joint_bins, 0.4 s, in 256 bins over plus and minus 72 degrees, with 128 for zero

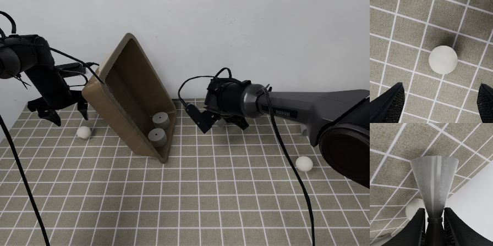R joints 34 130 -96 -50 47 -57, 497 -102 77, 61 -26 -75, 71 59 38, 17. L joints 6 122 -101 -1 64 -10, 464 338 101, 14 4 -99, 26 -96 -1, 65. Camera 17 20 535, 69 1 -72, -1 -100 -3

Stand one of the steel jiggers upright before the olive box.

135 139 128 91 132 121 0 128 128 128 128 128 128 168
